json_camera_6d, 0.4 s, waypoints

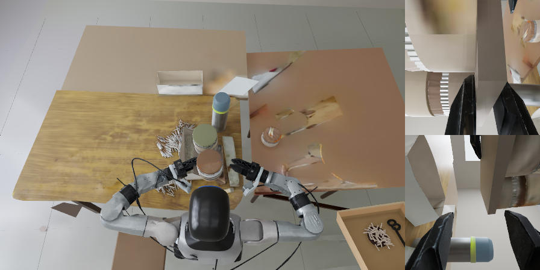R 114 107 933, -91 -37 19, 1 -48 -88, 49. L -11 94 922, 91 -39 12, 6 42 91, 12. Camera 1093, 0 -47 -89
{"right": {"position": [0.114, 0.107, 0.933], "rotation": [-0.412, 0.799, -0.437, 0.007, -0.477, -0.879], "gripper": 0.049}, "left": {"position": [-0.011, 0.094, 0.922], "rotation": [0.404, 0.819, -0.407, 0.060, 0.420, 0.905], "gripper": 0.012}}

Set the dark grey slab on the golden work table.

{"right": {"position": [0.140, 0.125, 0.946], "rotation": [-0.416, 0.801, -0.432, -0.057, -0.497, -0.866], "gripper": 0.050}, "left": {"position": [-0.071, 0.082, 0.918], "rotation": [0.571, 0.739, -0.357, 0.102, 0.368, 0.924], "gripper": 0.000}}
